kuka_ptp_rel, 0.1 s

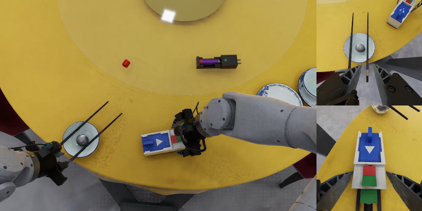R joints 1 -52 -53 -93 47 -2 27, 320 -90 33, -11 49 -87, 97 25 1, 78. L joints 1 10 44 -137 -61 39 7, 220 234 98, 28 -24 -93, -64 -77 0, 29. Camera 130 -48 940, 31 3 -95, 8 -100 0

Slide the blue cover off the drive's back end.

R: PTP_REL {A1 -0.47, A2 0.54, A3 0.03, A4 0.79, A5 -0.03, A6 -1.67, A7 0.41}
R: GRIP(77.8)
L: GRIP(30.1)
